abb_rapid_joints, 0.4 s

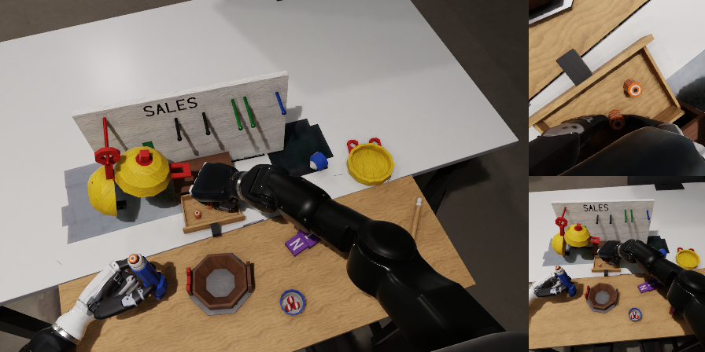R joints -72 -1 62 66 -37 -17 13, 573 82 21, -4 23 -97, 56 81 17, 19, tips -31 88 169, -32 132 176, -32 98 117, -52 101 114, -69 103 109. L joints -17 33 0 18 -32 1 -53, 408 205 117, -13 -98 15, 99 -14 -4, 26, tips -7 88 173, -7 136 184, 6 98 122, 25 101 123, 44 103 122. Camera 141 72 862, 48 -13 -87, -25 -97 0
T_ROB_R: MoveAbsJ [-71.6,-0.7,61.8,65.5,-36.5,-17.0,13.4], vmax, fine, tool0;
T_ROB_R: g_MoveTo 19.4;
T_ROB_R: Set_thumb [-30.6,87.7,169.3];
T_ROB_R: Set_index [-32.1,132.1,176.0];
T_ROB_R: Set_middle [-32.5,98.4,116.9];
T_ROB_R: Set_ring [-51.5,100.9,113.8];
T_ROB_R: Set_little [-69.5,102.9,108.6];
T_ROB_L: MoveAbsJ [-17.2,32.9,-0.2,17.9,-32.2,1.2,-53.0], vmax, fine, tool0;
T_ROB_L: g_MoveTo 26.2;
T_ROB_L: Set_thumb [-7.0,87.8,172.9];
T_ROB_L: Set_index [-6.6,135.8,184.4];
T_ROB_L: Set_middle [6.2,98.1,122.3];
T_ROB_L: Set_ring [25.5,100.6,123.3];
T_ROB_L: Set_little [43.9,103.1,122.4];

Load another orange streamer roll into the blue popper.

T_ROB_R: MoveAbsJ [-71.8,-0.4,62.1,66.6,-36.4,-17.1,12.9], vmax, fine, tool0;
T_ROB_R: g_MoveTo 18.2;
T_ROB_R: Set_thumb [-30.6,88.1,169.2];
T_ROB_R: Set_index [-32.1,131.6,175.9];
T_ROB_L: MoveAbsJ [-17.2,32.9,-0.3,17.9,-32.3,1.2,-53.0], vmax, fine, tool0;
T_ROB_L: g_MoveTo 0.0;
T_ROB_L: Set_thumb [-7.0,87.0,173.1];
T_ROB_L: Set_index [-6.6,135.3,184.3];
